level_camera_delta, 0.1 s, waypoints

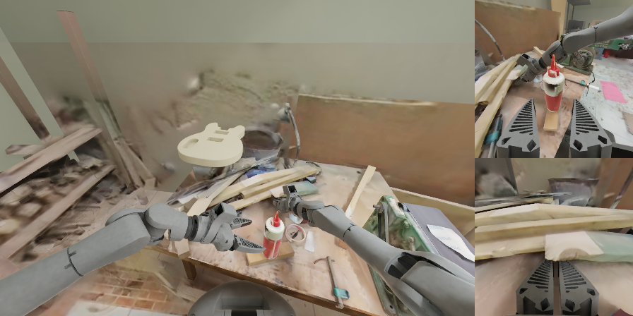R 213 719 675, -22 62 76, 96 0 28, 12. L 62 560 363, 78 57 27, 33 0 -94, 99. Base. Camera 740, 0 55 84, 100 0 0

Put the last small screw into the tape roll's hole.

R499503500499500500501 L500500500499500500501 B500500501
